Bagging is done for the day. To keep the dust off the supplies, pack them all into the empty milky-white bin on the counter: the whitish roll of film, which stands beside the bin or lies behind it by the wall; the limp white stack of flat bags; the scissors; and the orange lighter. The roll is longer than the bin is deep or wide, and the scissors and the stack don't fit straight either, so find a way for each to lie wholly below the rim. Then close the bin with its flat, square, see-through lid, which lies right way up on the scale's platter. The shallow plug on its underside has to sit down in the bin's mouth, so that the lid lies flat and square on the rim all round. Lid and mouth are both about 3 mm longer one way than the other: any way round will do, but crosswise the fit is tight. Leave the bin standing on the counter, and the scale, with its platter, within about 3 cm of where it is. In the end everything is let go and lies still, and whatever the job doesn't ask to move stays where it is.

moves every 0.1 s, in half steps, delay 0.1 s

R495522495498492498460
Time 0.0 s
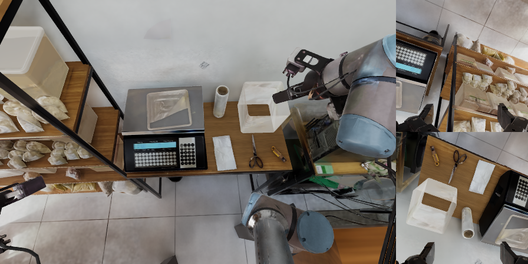C565 R569629338481589542408498462088 L401626272480587544407498462088

R487544491497486495460
R480574486496476491460
R475596481494468489490
R466628475493458484460
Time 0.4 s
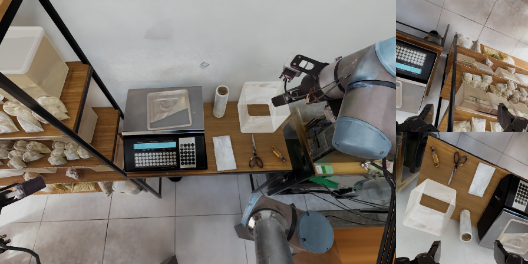C565 R568633337481590539410499457066 L401626272480587544407498462088

R459654469491448482471
R454676464490442480482
R449690461488436477482
R447700459488434477494
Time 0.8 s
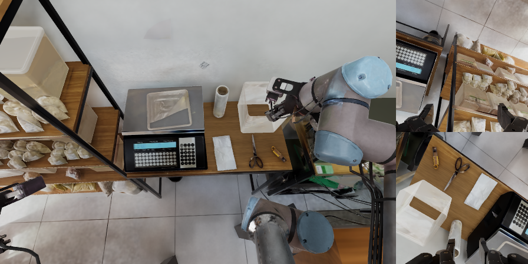C565 R564650334480592532420504440033 L401626272480587544407498462088

R448704457486432477500
R448706457486432477500
R448708457486430477500
R446708456486430477500
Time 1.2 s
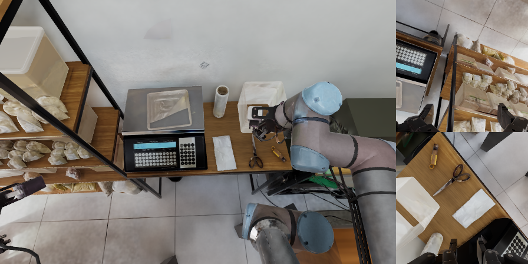C565 R557675330481596522440507420030 L401626272480587544407498462088

R446708454487430475500
R446708454489430475500
R448708455489432475500
R448704455488432477500
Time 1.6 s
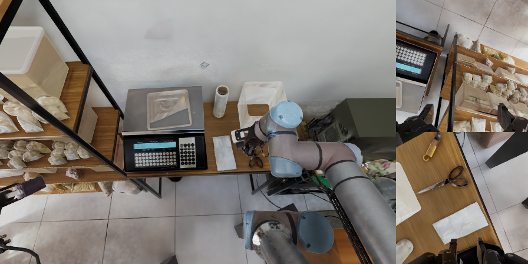C565 R551700325486598512466507406030 L401626272480587544407498462088

R450702455488434477500
R455680460488440479500
R461658463490446482500
R468634469491456484500
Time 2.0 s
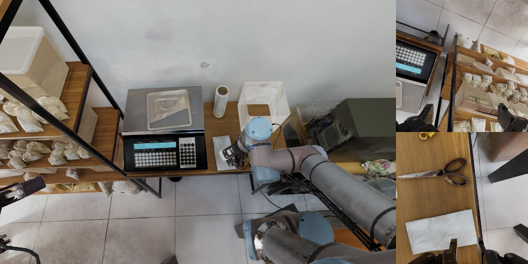C565 R545723320494600504493504400030 L401626272480587544407498462088

R471614474493462486500
R479582481496472491500
R486552487497482493500
R493530493499490496500
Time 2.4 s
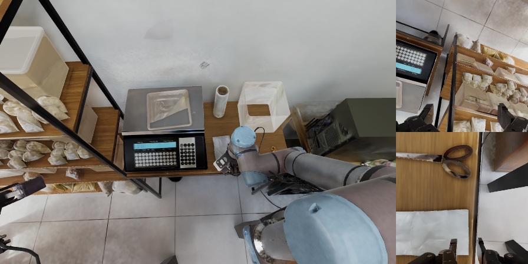C565 R541737317499600500510500400030 L401626272480587544407498462088

R497514495
R498508498
hold
hold
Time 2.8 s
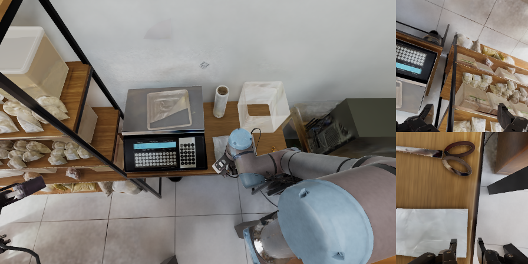C565 R541740316500600500513500401030 L401626272480587544407498462088

hold
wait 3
R502512502
R501524504
R503548507
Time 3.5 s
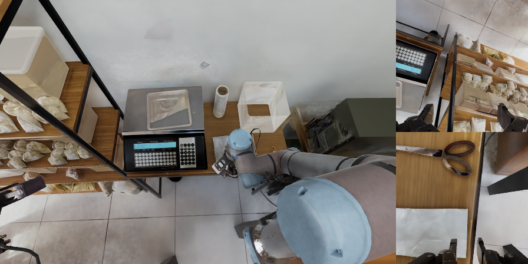C565 R541741316501600500513500401030 L401626272480587544407498462088

R503568507
R503572507
R503572505
R502562502
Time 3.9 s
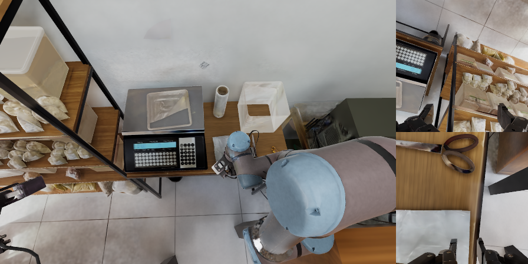C565 R541747317501600500513500401030 L401626272480587544407498462088

R502552502
R502536500
R502524500
R502514500
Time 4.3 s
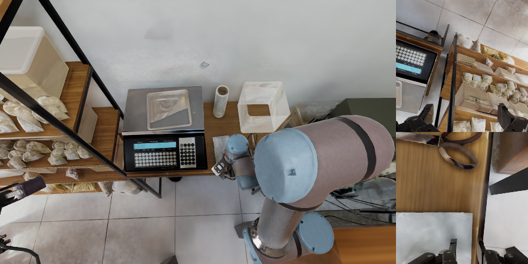C565 R541754317501600500513500401030 L401626272480587544407498462088

R500508500
hold
hold
hold
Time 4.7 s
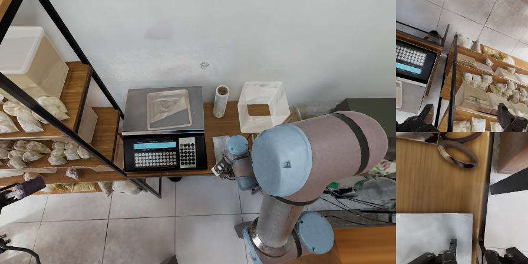C565 R541755317501600500513500401030 L401626272480587544407498462088

hold
hold
R500498502500500502470
R500498502500500502470
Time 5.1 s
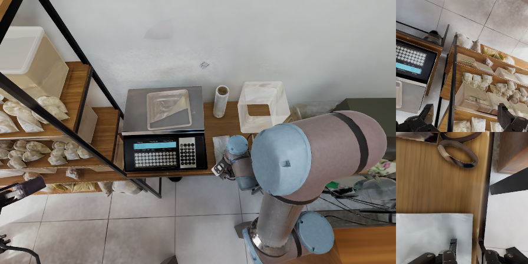C565 R541755317501600500513500401030 L401626272480587544407498462088

R500498502500500502470
hold
R500498500500500500484
R500500500500500500491
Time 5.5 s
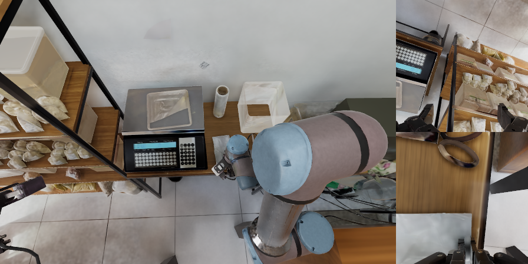C565 R541755317500600500513500401009 L401626272480587544407498462088

R500500500500500500491
R500500500500500500491
hold
R500500498
R502484502502500498491
R501466506504500499491
R500430512508500500491
R498398520512500500491
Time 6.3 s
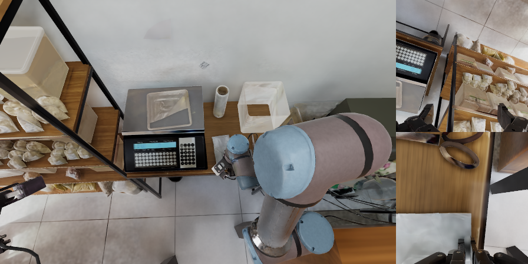C565 R541753318500600501513501401009 L401626272480587544407498462088

R496368532516500501491
R493348545520500502491
R491334562524500503491
R489326573526500503491
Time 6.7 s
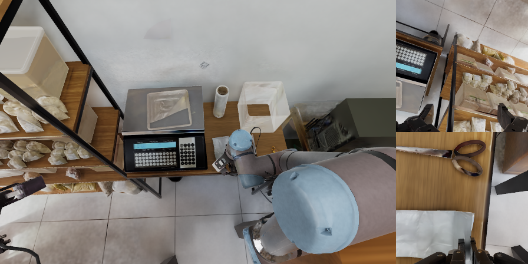C565 R541739321499600506513507401009 L401626272480587544407498462088

R487318581526500503491
R489314583524500503491
R491304576522500502491
R492296568518502502491
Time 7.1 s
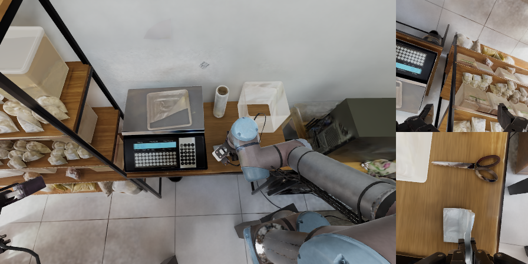C565 R539718331498599517513517402009 L401626272480587544407498462088

R494286550514504503491
R497280536508504502491
R499274524506506501491
R498272518502506500491
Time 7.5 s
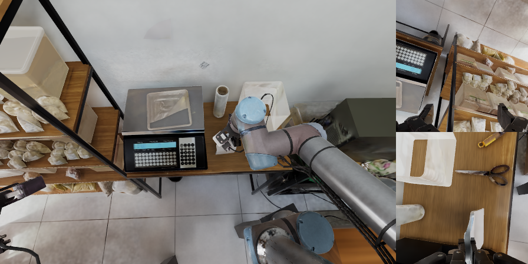C565 R538694338497597523512523403009 L401626272480587544407498462088

R515282528502506500491
R530294541500506500491
R560342567500506500491
R583384591500506500491
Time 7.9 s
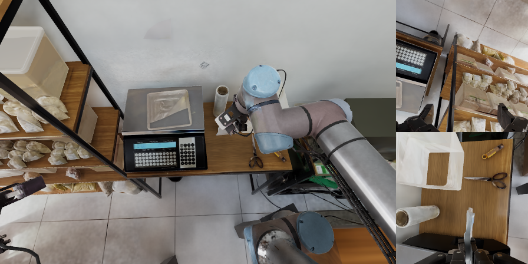C565 R540668341498597524509524403009 L401626272480587544407498462088

R604428609
R616458622500506500491
R622476629
R626486632500506500491
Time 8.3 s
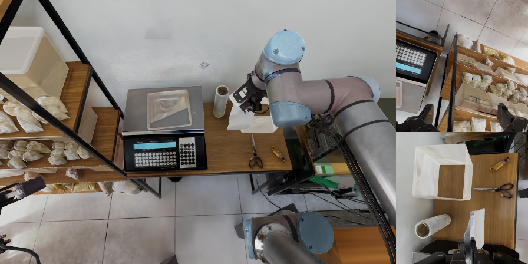C565 R551657353498597524507524403009 L401626272480587544407498462088

R628490634
R629492635
R629492635500506500491
R629494635
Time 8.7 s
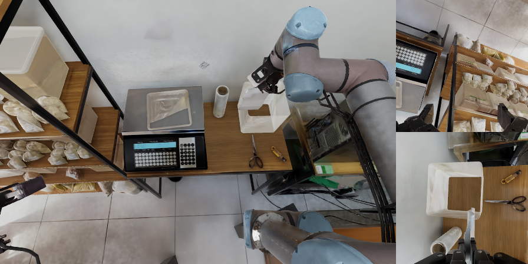C565 R566655369499597523505523403009 L401626272480587544407498462088

R624494630
R619494625502504500491
R601496606
R586496589
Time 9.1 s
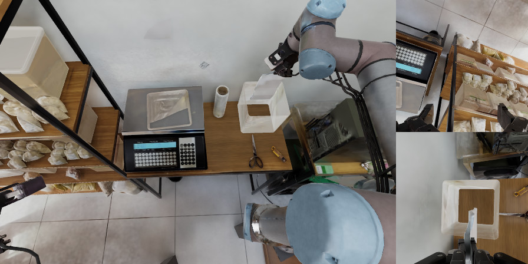C565 R580654384499597524503524403009 L401626272480587544407498462088

R559498561
R537498538
R520500522
R510500512
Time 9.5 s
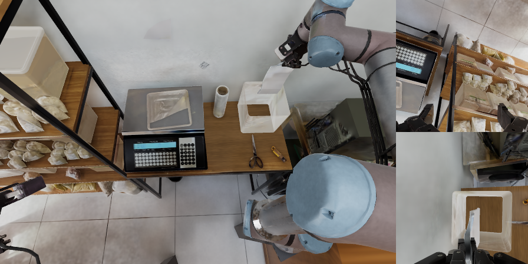C565 R588654393499597524502524403009 L401626272480587544407498462088

R505500507
R501500504
hold
hold
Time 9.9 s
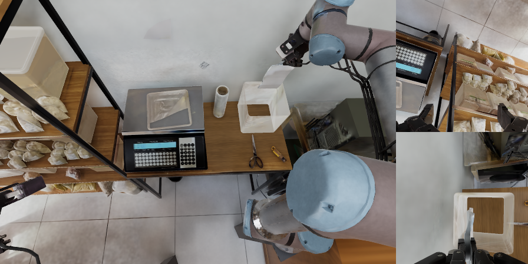C565 R589654394499597524502524403009 L401626272480587544407498462088

hold
hold
hold
R500516500
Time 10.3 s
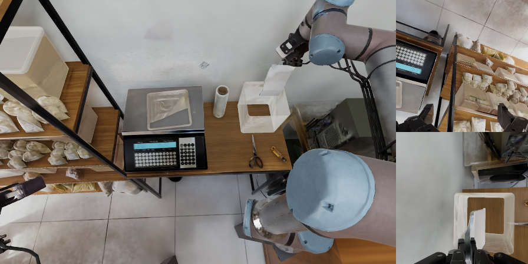C565 R589654394499597524502524403009 L401626272480587544407498462088

R499532504
R500568510
R499602516498502500491
R499640524
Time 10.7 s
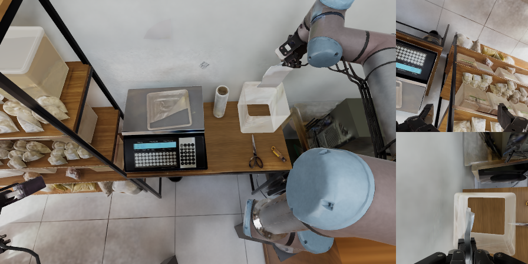C565 R589657395499597525502525403009 L401626272480587544407498462088

R500670529
R499690533
R499702535
R499706533
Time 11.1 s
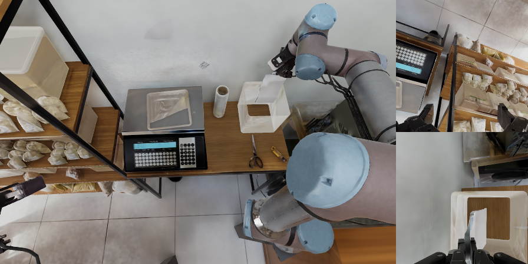C565 R589676398499597524502524403009 L401626272480587544407498462088

R498708528
R500698510490500500491
R500686490484500501491
R500672469476500499491
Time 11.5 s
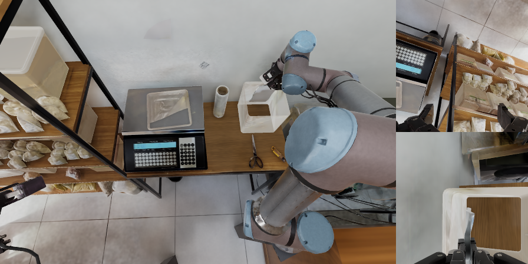C565 R589700402499597523501523403009 L401626272480587544407498462088

R499660453469500500491
R501650447467500499491
R499644445467500499491
R499636453472500498491
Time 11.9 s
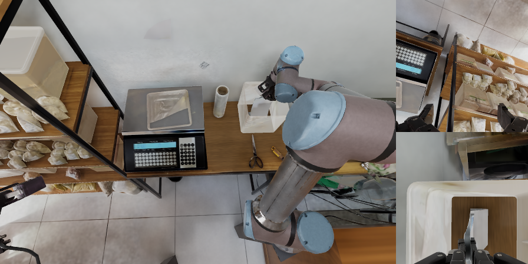C565 R590719398500599512501512401009 L401626272480587544407498462088

R499630463478500499491
R499610473484500501491
R499592484488500500491
R500564490492500500491
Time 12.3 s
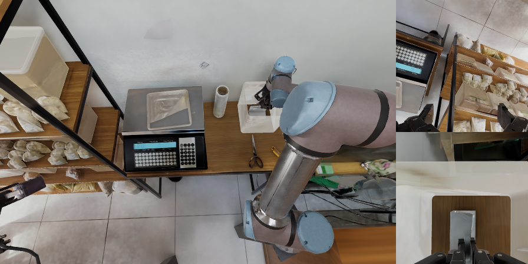C565 R590735393500600502501502400009 L401626272480587544407498462088

R499542494
R501524496
R500512498
R500506500
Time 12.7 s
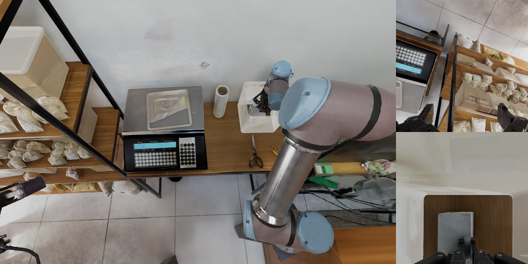C565 R589741392500600500501500400009 L401626272480587544407498462088

hold
hold
hold
hold
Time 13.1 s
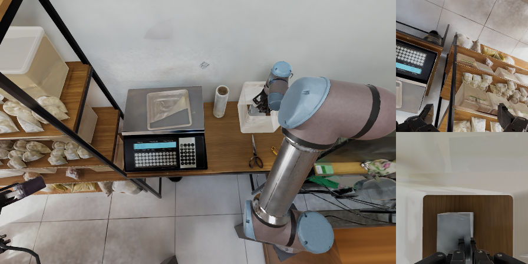C565 R589741392500600499501499400009 L401626272480587544407498462088

hold
R500498500500500500521
R500498498500500500521
R500498498500500500521
R500498498500500500521
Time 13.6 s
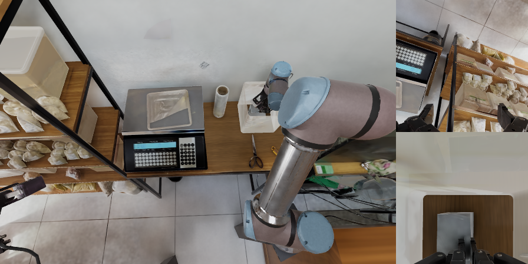C565 R589741392500600499501499400014 L401626272480587544407498462088

R500498500500500500511
hold
hold
hold
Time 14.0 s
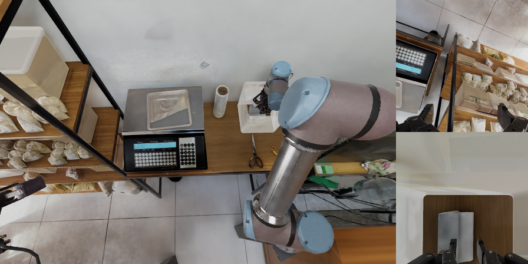C565 R589741392500600499501499400030 L401626272480587544407498462088

hold
hold
R500484500500502500510
R500466500500506500510
R500422500500514500510
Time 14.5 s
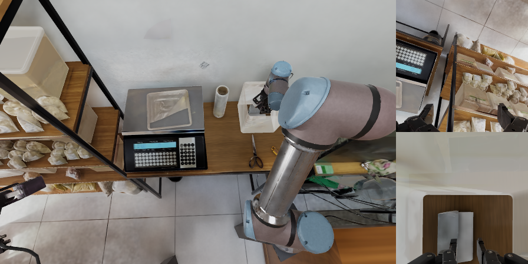C565 R589741392500600499501499400030 L401626272480587544407498462088

R500382502500522500510
R499340494502534500500
R497310485502544500500
R490314449502564500500
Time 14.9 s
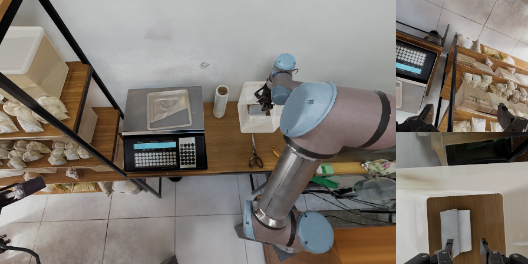C565 R589729392500600499493499400040 L401626272480587544407498462088

R485326415500582500500
R476364377500598500500
R472402347500606500500
R468440326500612500500
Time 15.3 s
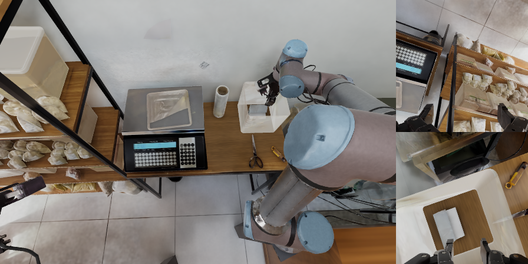C565 R588708383500600500463500407040 L401626272480587544407498462088

R465468313500614500500
R464494309500616500500
R464514307500618500500
R466552317500616500500
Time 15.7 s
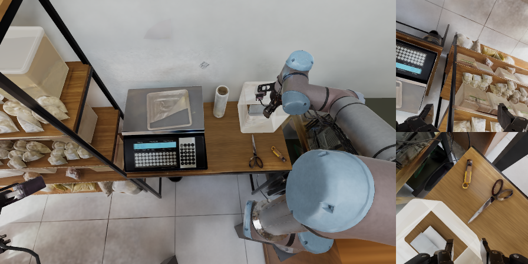C565 R583702362500600500425500434040 L401626272480587544407498462088

R468586330500614500500
R474634368500598500500
R481672404500582500500
R488684440500562500500
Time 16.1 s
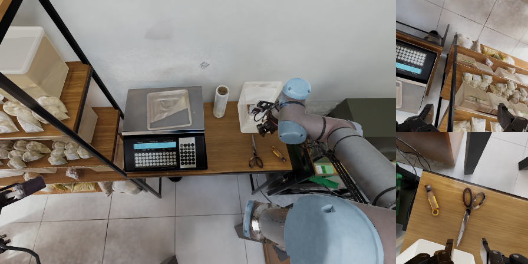C565 R580711342500600500403500475040 L401626272480587544407498462088

R493688466500548500500
R496658481500534500500
R498628489500524500500
R499584494500516500500
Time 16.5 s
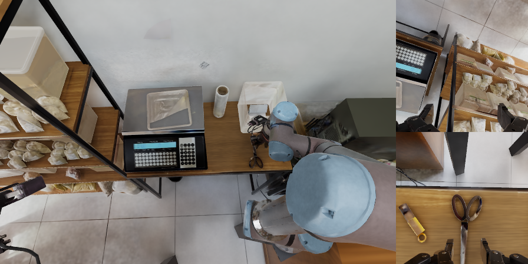C565 R579733337500600500400500497040 L401626272480587544407498462088

R499552496500510500500
R500528498
R500514498
R500508498
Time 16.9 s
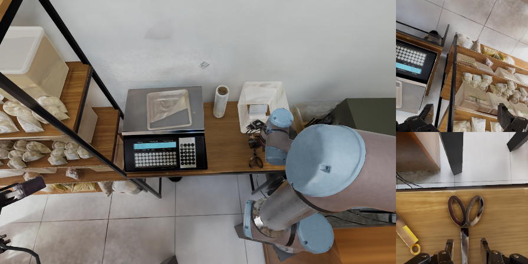C565 R579740336500600500400500502040 L401626272480587544407498462088

hold
hold
hold
hold
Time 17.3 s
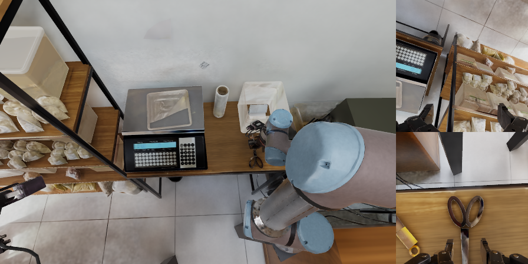C565 R579741336500600500400500502040 L401626272480587544407498462088

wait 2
R500512502
R500524502
R499548504
R499568504
R499572504
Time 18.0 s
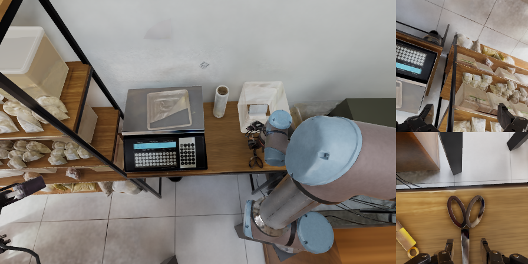C565 R579744336500600500400500502040 L401626272480587544407498462088

R499572504
R500562502
R500552502
R498536500
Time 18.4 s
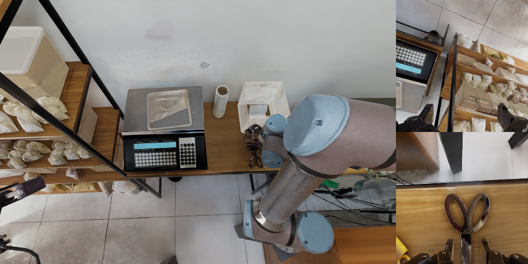C565 R579752337500600500400500503040 L401626272480587544407498462088

R498524500
R498512500
R498506500
hold
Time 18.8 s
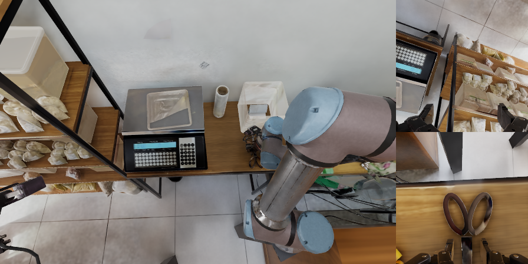C565 R579756337500600500400500503040 L401626272480587544407498462088

hold
hold
hold
R500500500500500500460
R500500500500502500460
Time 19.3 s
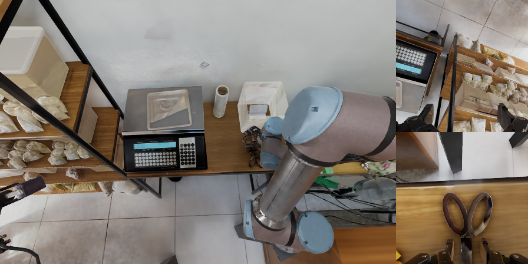C565 R579756337500600500400500502040 L401626272480587544407498462088

R500500500500500500460
hold
R500500500500500500474
R502500500500500500489
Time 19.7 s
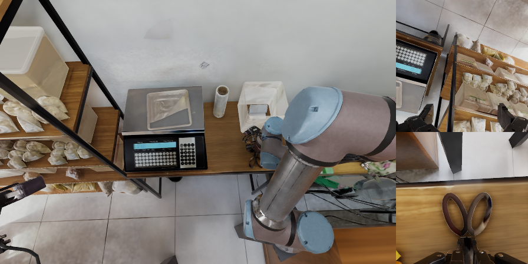C565 R579756336500600500400500503006 L401626272480587544407498462088

hold
hold
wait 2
R500500500500500500540
R500500500500500500540
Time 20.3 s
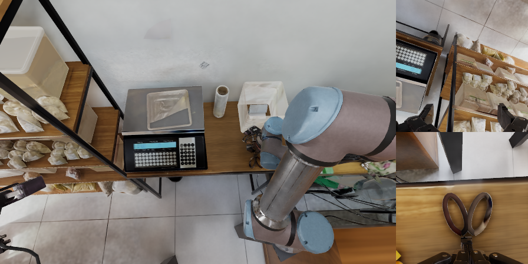C565 R579756337500600500400500503000 L401626272480587544407498462088

R500500500500500500540
R500500500500500500540
R500500500500500500526
R500500500500500500511
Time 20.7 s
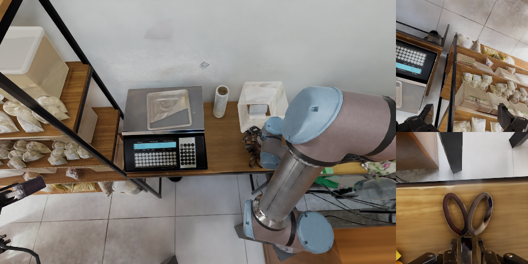C565 R579756337500600500400500503034 L401626272480587544407498462088

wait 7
R498502500500498500500
R496506499500494500500
R496504499
R496504499
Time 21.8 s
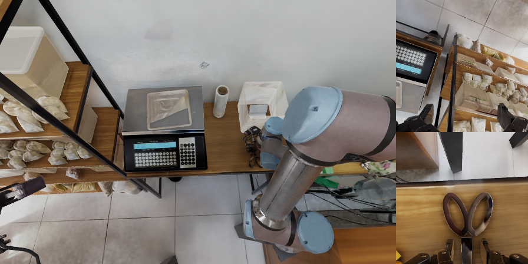C565 R579756337500600500400500502040 L401626272480587544407498462088

hold
hold
hold
R498500500500500500460
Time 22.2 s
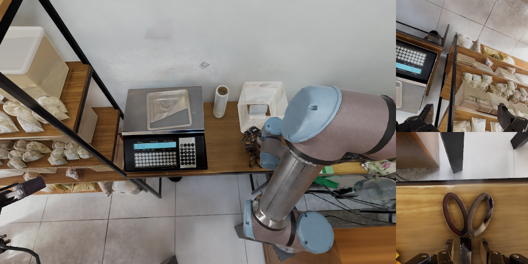C565 R578757336500600500400500500040 L401626272480587544407498462088

R500500500500500500460
R500500500500500500460
hold
R500500500500500500474
